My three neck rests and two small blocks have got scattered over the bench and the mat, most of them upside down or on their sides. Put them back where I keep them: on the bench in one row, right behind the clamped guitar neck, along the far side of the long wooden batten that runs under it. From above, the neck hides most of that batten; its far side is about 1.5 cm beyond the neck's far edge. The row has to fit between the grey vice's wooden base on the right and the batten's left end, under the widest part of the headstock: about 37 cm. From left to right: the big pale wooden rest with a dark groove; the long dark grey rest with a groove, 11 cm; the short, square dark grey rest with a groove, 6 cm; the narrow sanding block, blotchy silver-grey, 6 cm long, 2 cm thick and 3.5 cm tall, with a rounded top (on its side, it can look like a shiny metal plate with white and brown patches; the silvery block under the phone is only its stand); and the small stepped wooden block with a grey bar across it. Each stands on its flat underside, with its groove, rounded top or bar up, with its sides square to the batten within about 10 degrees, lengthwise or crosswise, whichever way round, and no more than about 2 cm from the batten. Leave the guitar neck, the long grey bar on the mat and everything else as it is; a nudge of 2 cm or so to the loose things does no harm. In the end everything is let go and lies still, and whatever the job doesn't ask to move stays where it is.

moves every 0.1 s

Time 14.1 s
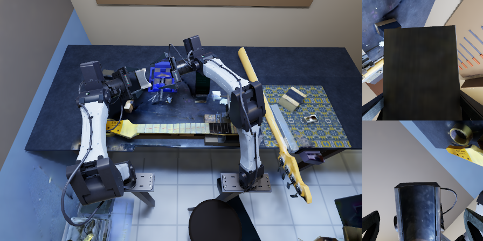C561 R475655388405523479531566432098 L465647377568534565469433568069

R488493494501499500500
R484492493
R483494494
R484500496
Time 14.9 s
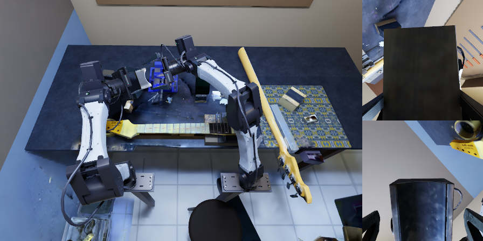C561 R467652384405523478532567433098 L465647377568534565469433568069

R487510502
R488511503
R489511503
R488510502
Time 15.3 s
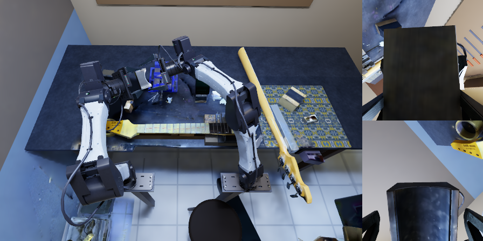C561 R465653383405523478532567433098 L465647377568534565470433568069

R488510501
R487509501
R490509502
R492509503
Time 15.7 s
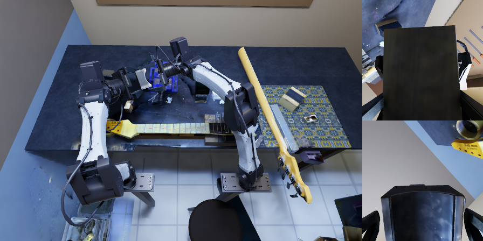C561 R462653382405523478532567433098 L465647377568535565470433568069

R494508504
R495507504
R495507503500501500460
R496507503500501500460
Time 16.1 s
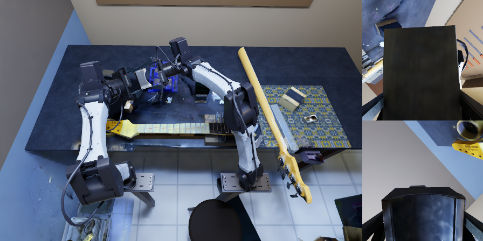C561 R462654383405523478532567433075 L464647377568535565470433567069

R496506502500500500471
R497505502500501500483
R498505502500501500483
R498503501500501500483 L502499499
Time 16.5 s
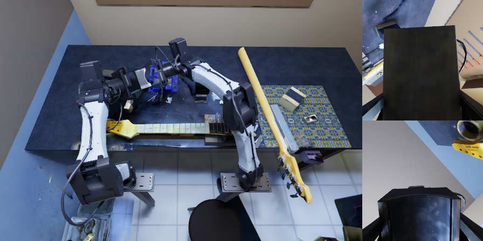C561 R461654383405522477532567433069 L464647378567535566470432567069

R499503501 L502499499
R499503501 L502499498
R499503500 L502499498
R499503500 L502499498
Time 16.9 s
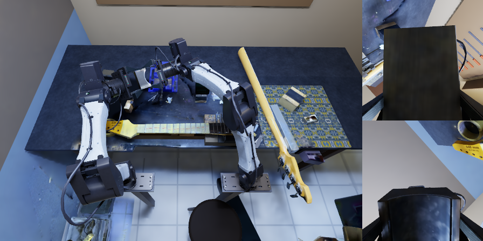C561 R461654383405522477531567433069 L464648378567536566470432567069

R500502500 L502498498
L503497498
L502497499
L502497499
L502497499500501498526
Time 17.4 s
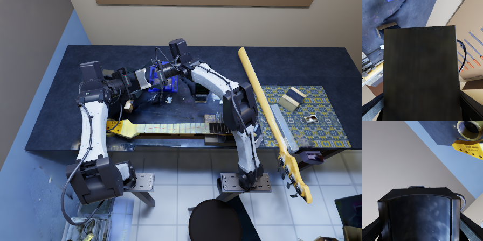C561 R461655383405522478531567432069 L464648378567536565470433568071

L502497498500501498526
L499496497501501499520
R502496497 L492499498502498503500
R504495497500497500490 L480496490502497504500
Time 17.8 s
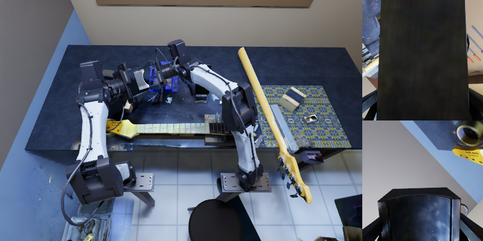C561 R460656384405524481531567432069 L466645376572532562469435569093

R504495496501496499490 L471493482501496505500
R506496496506495495490 L464495479500497507500
R506495496511494492490 L467501477498499508500
R508500496516494488490 L472520487492503511500
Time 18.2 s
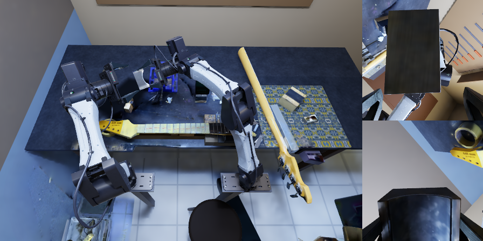C561 R460654384407529480535570438069 L456639371569532565468433567093

R511510495519494485490 L475537499487505514500
R513518494519495482490 L478552507482506517500
R512521492518495481490 L478559509480506520500
R510518492514496484490 L481549504484505520500
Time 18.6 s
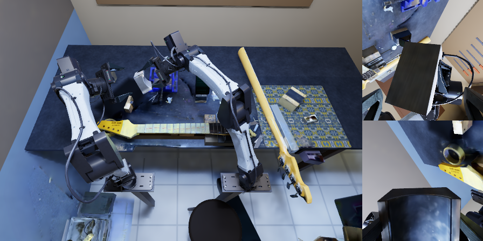C561 R463656384412544484546575452069 L450647374569544558475439575093

R509517492514496484490 L481548505484506521500
R510517494515496484490 L480550506483506522500
R508513496513497486490 L481545505485505520500
R509514497513497485490 L479550505483505521500
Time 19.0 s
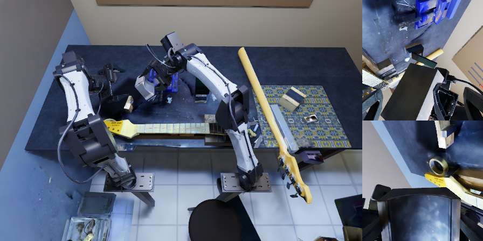C561 R465661383419558488558573464069 L447656379565558548487446583093

R509516497513497483490 L477551505482506522500
R508514497511498486490 L479544504484506520500
R509517497511498484490 L477549504482506520500
R511520497511498482490 L475551502480506521500
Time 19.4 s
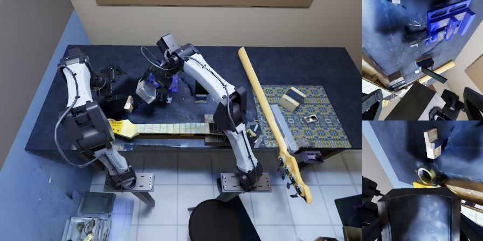C561 R466666382430571495569567474069 L443667385558573537498456590093

R510517497510498484490 L477544500483506519500
R510518498511498483490 L475547501481507520500
R511520499512498482490 L474549500480508521500
R510518500510498484490 L476543499482507519500
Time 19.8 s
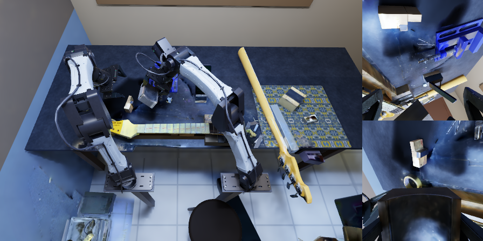C561 R468671382441581503579559483069 L438677391549583526506466594093

R511523499510498483490 L476548497480508520500
R513528499510499481490 L474548496478508521500
R512526499508499483490 L475541495480508519500
R512526499509499481490 L475543494480508519500
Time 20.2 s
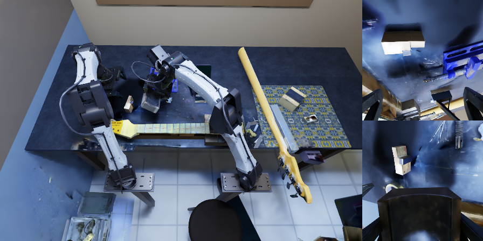C561 R470679381454588509588547489069 L434687396540591514513479597093

R512526501511498479490 L475542490478508519500
R514536501511498474490 L478538489481507517500
R516544499510498471490 L483535486483507513500
R518544499509498471490 L489534480485506510500
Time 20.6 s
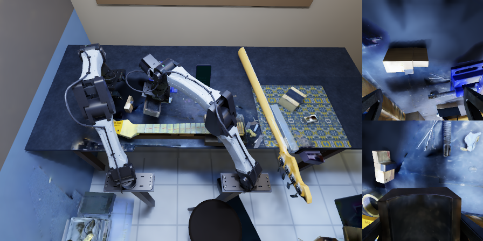C561 R470688380472594518596529496069 L432694398532595505518489598093

R519536501509498474490 L492532481488505508500
R519527502508498478490 L494533482489505507500
R518517503506499484490 L494531482489505506500
R517515502504499485490 L492527484490504506500
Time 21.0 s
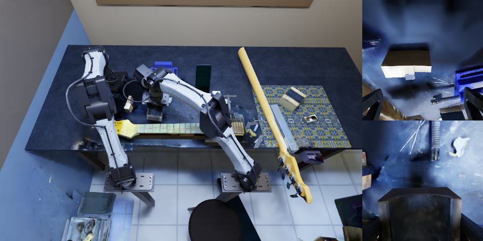C561 R472696381486596524599515499069 L433698398532595503519491598093

R516515501503499485490 L491526484490504506500
R514515500502499486490 L492527482490504506500
R510511499501499488490 L492525481489504506500
R508506500500500490490 L491523480489503506500
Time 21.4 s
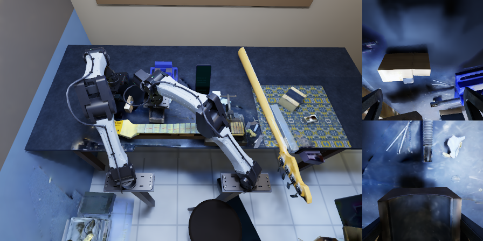C561 R473702381495597525600505500069 L433700399531595503520490598093

R506503502500500492490 L491520481490503506500
R508502501500500493490 L490520481490503506500
R510503498499500493490 L490520480489503506500
R510504498499500493490 L490516483491503506500
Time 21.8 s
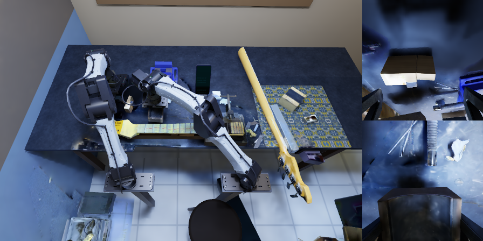C561 R472703382496597525600504500069 L433703397530595500520494598093

R509503499500500494490 L492512486492503505500
R508502499500500494490 L494506490495503504500
R509500498500500494490 L496501494497502502500
R509499498500500495490 L498499497
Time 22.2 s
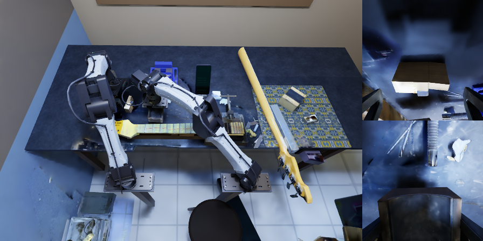C561 R472704382497597525600503500069 L431705394526596494523500597093

R509499498500500495490
R509499498500500495490
R508499498500500495490 L500499502
R506499499501500497490 L500499502
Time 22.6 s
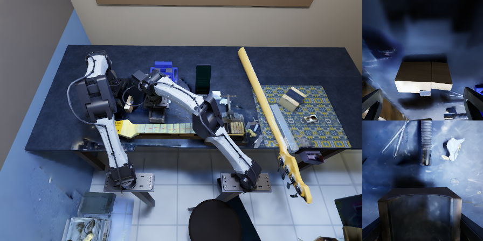C561 R474704382500597525600500500069 L431705393526596493523501597093

R503499500 L500499503
L500499502
L500499502
R500498500 L500499502
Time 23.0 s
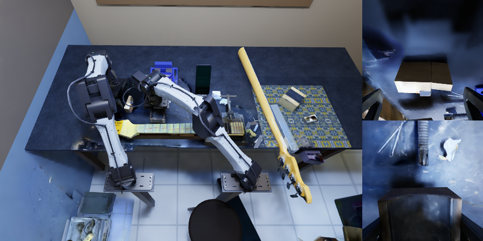C561 R475704382502597525600498500069 L431705393526596492523501597093

R499498500 L500499502
R499496500 L500499502
R498494501 L500499502
R499494500
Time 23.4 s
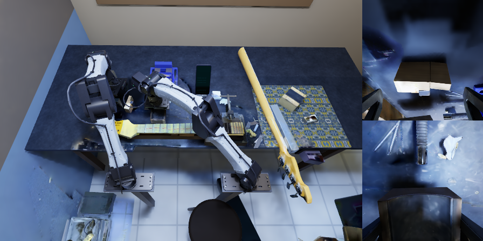C561 R475706382502597524600497500069 L431705394526596493523501597093

R499493501
R499493501
R499493500
R499494500
R499495500
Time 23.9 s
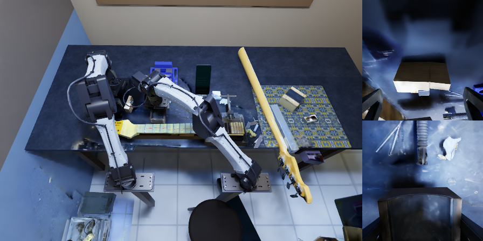C561 R475704382502597525600498500069 L431705394526596493523501597093

R499497500
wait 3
R500503499 L502503500501502500500
R500505498502499500490 L504506499501503500500
R500512497 L505509499501504500500
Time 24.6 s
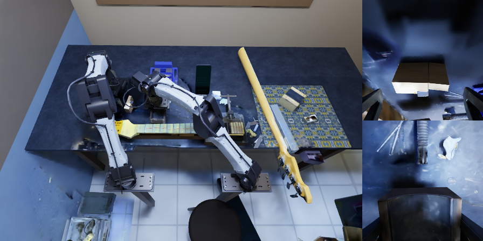C561 R475705381501597525600498500069 L431706394526596494523500597093

R500516498 L507512497500504500500
R498518501 L507513497500504500500
R498521502 L508514498500503500500
R498520503 L507515498
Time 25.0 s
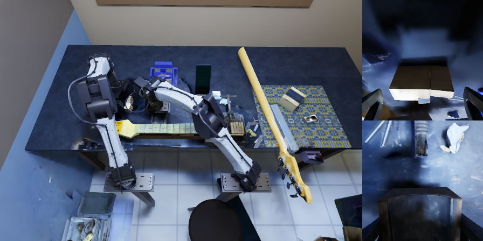C561 R476711379502597525600497501069 L432709394526596493525500597093

R498518503 L506515498
R498513503 L506516498
R498510503 L506516498
R499506503 L507516498
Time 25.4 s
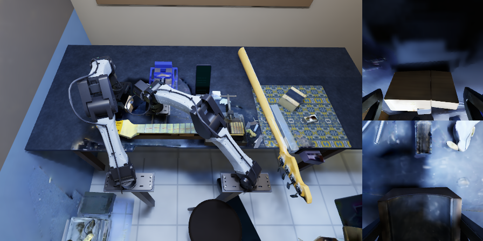C561 R475715380502597525600498501069 L433712394526596493526500597093

R499505502 L507516498
R501505501 L506515497
R502504500 L506513498
R502503500 L505510497
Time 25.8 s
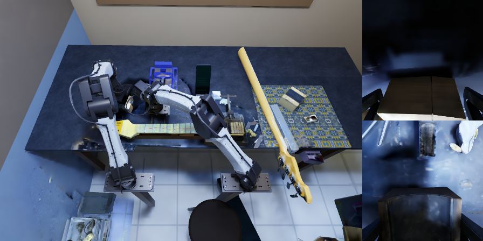C561 R474716380501596527600499501069 L434716393526596494527499596093

R502503500 L504507498
R502503500 L504505497
R502503500 L504504497
R502503500499501499520 L504504496
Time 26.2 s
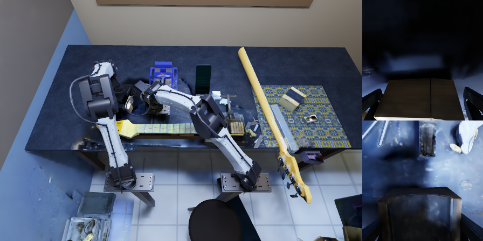C561 R474716380501596527600499501070 L434716394526596494527499596093

R502503500499501500520 L504504496
R502500499499500500516 L504504497
R502496499 L502502498
R501481497 L501501499500500500467
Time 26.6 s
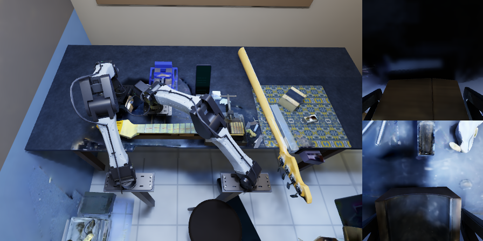C561 R475716380501596527600499501087 L435717393526596493527500596093

R501465495 L500500499500500500467
R499466496 L500499500500500500481
R499457495 L500497500500500500483
R501455491 L500494500500500500483
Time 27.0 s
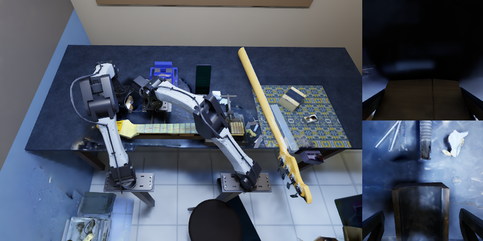C561 R474706380499596528600500502087 L435717393526596493527500596078

R502456489499500500500 L499492500500500500483
R509452485501500504500 L500480500
R517448481502500508500 L500468500
R525449479504500514496 L508459498502501497490
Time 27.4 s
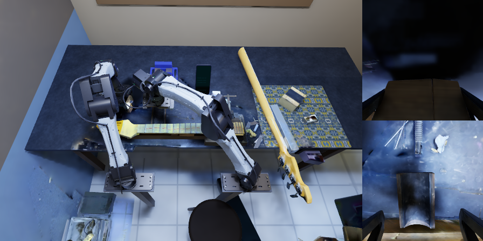C561 R479692375497596529600502502087 L435715393526596492527501596078

R522451483507499520500 L516456496504502493490
R519456486508498525500 L533452488505503486490
R515459491509497528500 L546447485508504481490
R514459493510497529500 L556446480509505476490
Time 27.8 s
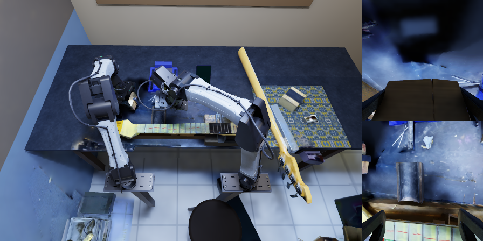C561 R491677367478591536598522503084 L444705390537593494528495596078

R513456492511496530500 L561446479509506474490
R512454491511495530500 L562448480510506472490
R513452490511494530500 L562448481510506471490
R508458493510494526500 L557452482510505473490
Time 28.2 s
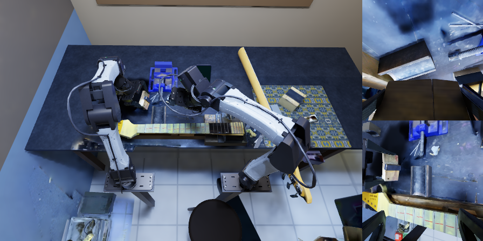C561 R500665363458579545590544506084 L460695384556583497530484594078

R504465494508494522500 L551454486510505475490
R500472495506493519500 L545457489510504478490
R496484498504494513500 L542458491510503478490
R492491501503495509500 L541458491510503479490
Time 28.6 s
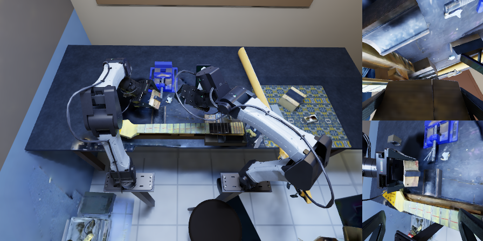C561 R505656360444566549580559512084 L476685379573568498530471591078

R489494503502495507500 L539459491510502480490
R489497504502496505500 L530465494509501483490
R488501506501496504500 L525468496508501485490
R487503508501497503500 L521470498507500486490
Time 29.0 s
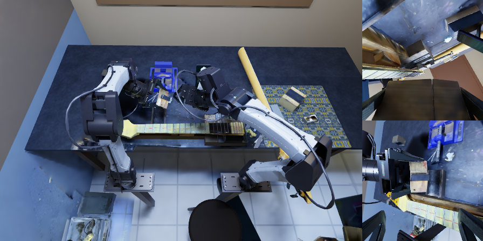C561 R503655361441564549577562514084 L485680376581558499527464589078

R488506509 L520472497507501487490
R489510509 L519472496507501488490
R490512508500499500500 L516473497507501490490
R490510508 L513475498507500491490
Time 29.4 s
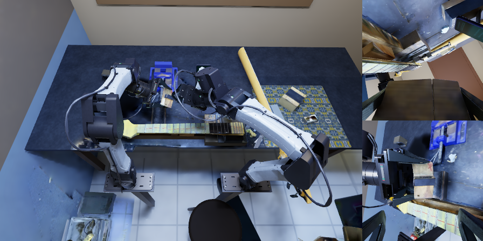C561 R502657362440563549577562514084 L489677375585553499526460588078

R490509507 L512476498506500491490
R492507507 L509478499506500492490
R492508507500499499500 L509478499506501492490
R491509508 L509478498506501493490
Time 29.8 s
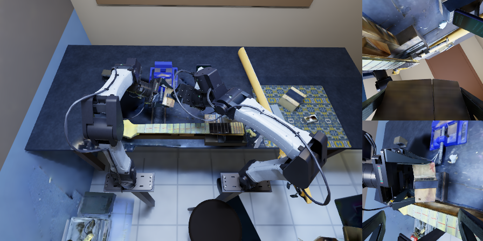C561 R501658363440563549577562514084 L491675375587550500524459588078

R491510508 L509478497506501493490
R492508507 L507479497506501494490
R493505506 L505480498506501494490
R494504505 L504482499505501495490
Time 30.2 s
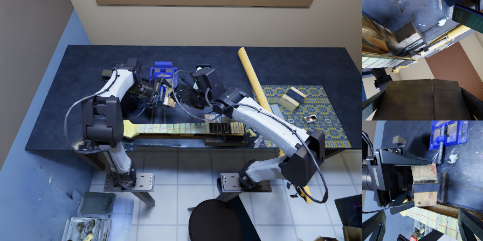C561 R500659364440563549577562514084 L493674375588548499524458588078

R494505504 L503483499505501495490
R495505504 L503483499505500495490
R495505504 L503483499505501495490
R495505503 L503485499505500496490
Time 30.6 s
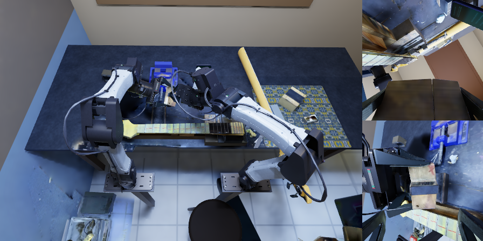C561 R500659364440563549577562514084 L493673374589547500523457587078

R497502502 L502489499504500497490
R498500501 L501494501
hold
L500503500
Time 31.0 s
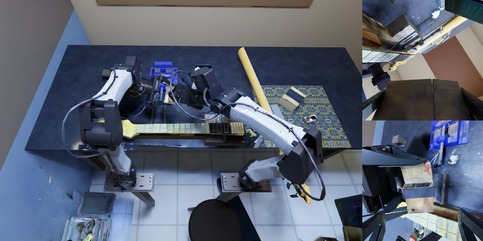C561 R499660365440563549577562515084 L494669374590544502522452585078

L500503500
L500503500
hold
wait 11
R497502503500498499500
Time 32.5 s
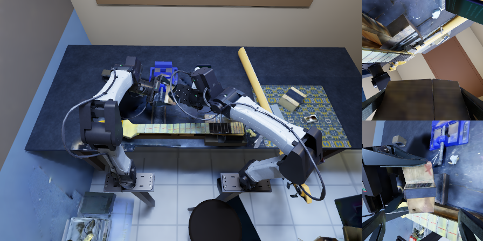C561 R499660365440563549577562515084 L494669374590544502521453585078

R494504507500496499500
R490507511500496499500
R488504513501496500500
R490497510502497502500
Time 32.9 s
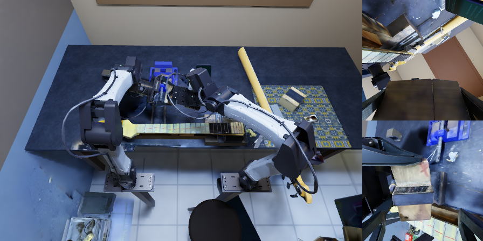C561 R496666367441567545579559516084 L494669374590544502521453585078

R491494510503498503500
R491493510503498503500
R491495511503499503500
R493495509503499503500
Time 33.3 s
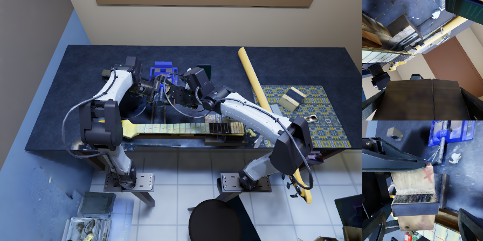C561 R494667368441567545579559518084 L494669374590544502522453585078

R494494508503500503500
R494495508502500503500
R493498508
R494499508
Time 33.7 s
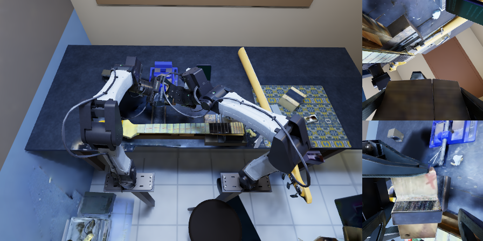C561 R493668370440566545579559518084 L494670374590544502522453585078

R494497508
R496493506502500503500
R497492505502500503500
R497491505502500503500
